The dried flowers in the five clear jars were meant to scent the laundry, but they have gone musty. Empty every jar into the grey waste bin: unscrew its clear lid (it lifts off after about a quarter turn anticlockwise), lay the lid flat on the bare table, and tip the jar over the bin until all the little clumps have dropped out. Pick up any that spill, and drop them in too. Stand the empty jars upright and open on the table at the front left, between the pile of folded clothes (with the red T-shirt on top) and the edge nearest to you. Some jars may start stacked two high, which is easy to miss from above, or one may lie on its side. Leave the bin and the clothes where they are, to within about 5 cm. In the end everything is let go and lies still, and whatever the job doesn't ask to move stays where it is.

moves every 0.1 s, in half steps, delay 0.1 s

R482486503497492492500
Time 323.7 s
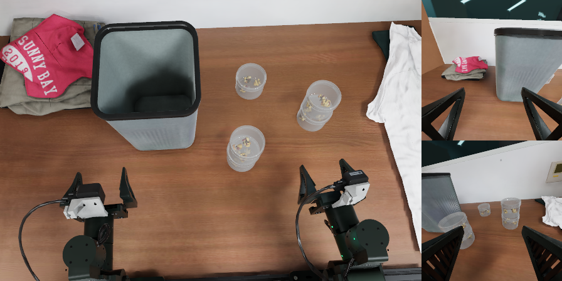C569 R560687309479509597597514520095 L441684305492505600600495508095

R462472507495482482500
R423458517488464473500
R396428525490450469500
R372436535486442469500
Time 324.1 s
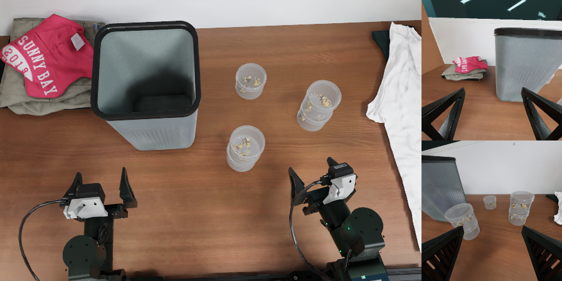C569 R552689310467523592594509532095 L441684305492505600600495508095

R365450542484440469500
R377462543486450477500
R395468544491460485500
R434480533497476492500
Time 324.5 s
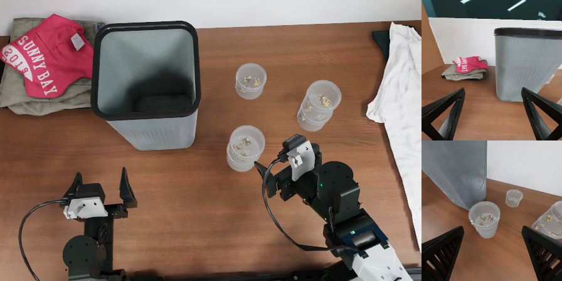C569 R530689317447546571581502559095 L441684305492505600600495508095

R464478523502486498500
R479470516506492502500
R483460513510494505500
R483456513512494505500
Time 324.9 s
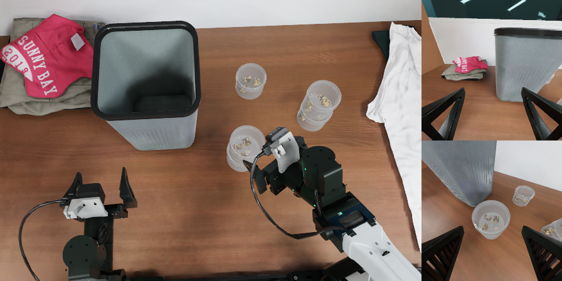C569 R527692319446551567579502561095 L441684305492505600600495508095

R485458511510494505500
R485458511510496505500
R485458511510496505500
R485458511510496505500
R487458513510496505500
R487458513510496505500
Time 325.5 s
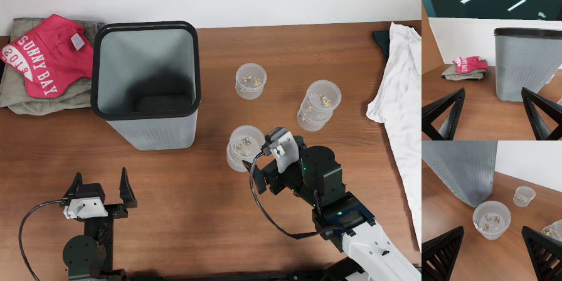C569 R527691318446551567578502562095 L441684305492505600600495508095

R487458513510496505500
R487458513510496505500
R487458513510496505500
R489466509508496503500
R492482505504498504500
R496492502
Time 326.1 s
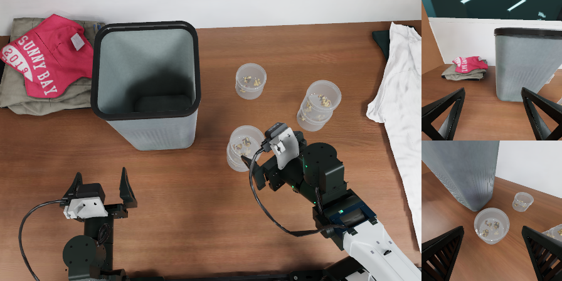C569 R526687320444547568578501563095 L441684305492505600600495508095

R496496500
hold
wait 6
R501510508500502496500
R501524516497506492500
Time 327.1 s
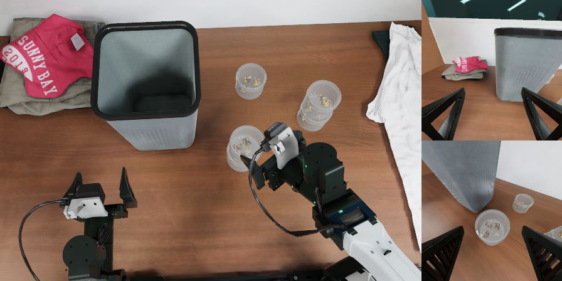C569 R525687320444546568577501563095 L441684305492505600600495508095

R495548520493506488500
R494562525489506487500
R490558531491506491500
R484548535496508496500
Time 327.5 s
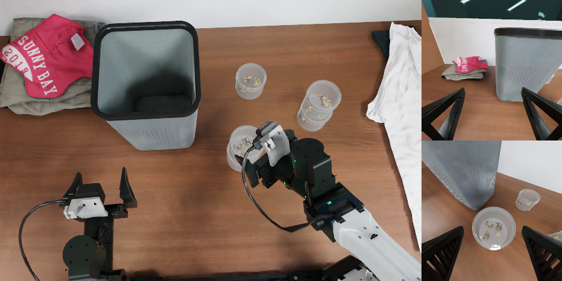C569 R522694323445551566577501564095 L441684305492505600600495508095

R484528535502508502500
R486520531502508504500
R495512520502508502500 L504500500500502500500
R501508512500506500500 L506498500500504502500
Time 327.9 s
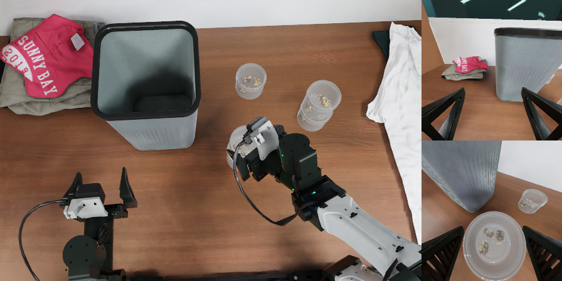C569 R518698328444550567577501564095 L441684305492505600600495508095

R507504508500506498460 L520492501498514506500
R508504505498506498460 L536484499497522510500
R508502505498506498460 L564474495491540519500
R508502503498506498460 L584456490492554525500
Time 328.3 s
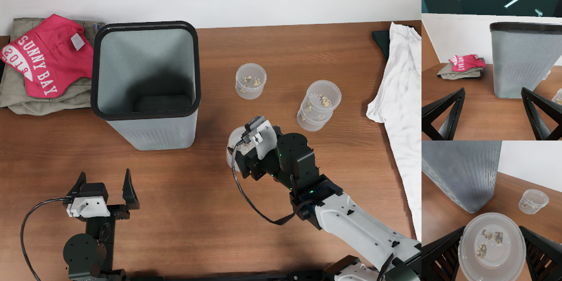C569 R518699328444549567577501564083 L444686305500511599600497501095

R510486501498506498460 L601440481494568527500
R510470499498506500490 L610438472494574528500
R512438493500506502490 L614438462498578526500
R509408489504506504490 L613436454502580524500
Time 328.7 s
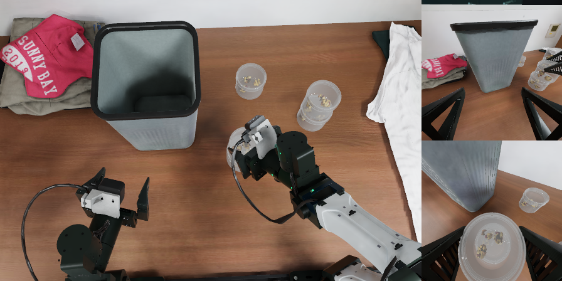C569 R518698327445552565577502564083 L457682302526521594596504473095

R501384464509504511490 L606436444503580518500
R494380438509502515490 L604436436505582516500
R491396404507498518490 L597434427509582511500
R488406389505496520490 L595432419511582507500
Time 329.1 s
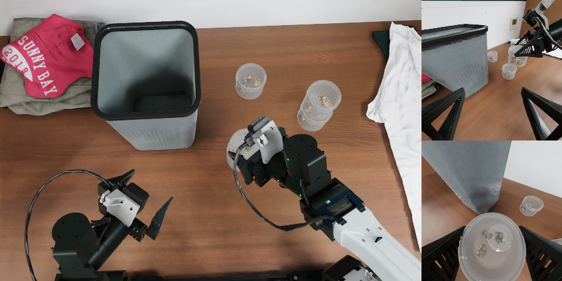C569 R517683318441549564575504566083 L471676294557530576579507439095

R490404380508492524490 L586432416512580503500
R492400382508492526490 L580434414512578501500
R492406390508488528490 L570446437510562499500
R491416396506486526490 L561456458506546498500
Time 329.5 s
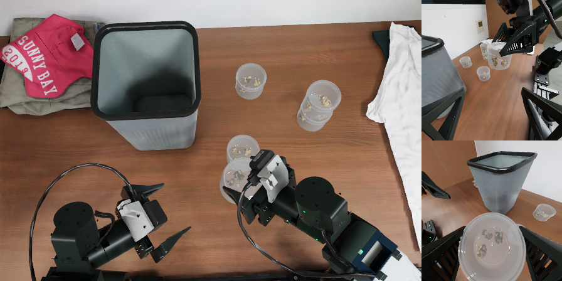C569 R511665293425536556562509578083 L486669281583533545546506411095

R491456428503488516490 L554478474504532498500
R491484459501494510490 L551488486506522498500
R497502490500502504490 L534490494504512498500
R502500502 L518500499500504500500
